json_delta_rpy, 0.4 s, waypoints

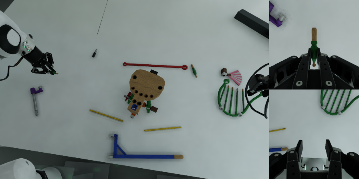R 409 -383 311, 1 0 -100, 5 -100 0, 48. L 518 509 86, -4 -22 -98, 97 -23 1, 16. Camera 140 8 756, 45 5 -89, 14 -99 1

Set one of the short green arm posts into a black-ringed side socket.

{"right": {"grip": 0.56}, "left": {"position": {"x": -38.4, "y": -130.6, "z": 55.3}, "rotation": {"roll": -25.2, "pitch": 7.0, "yaw": 10.2}, "grip": 0.01}}
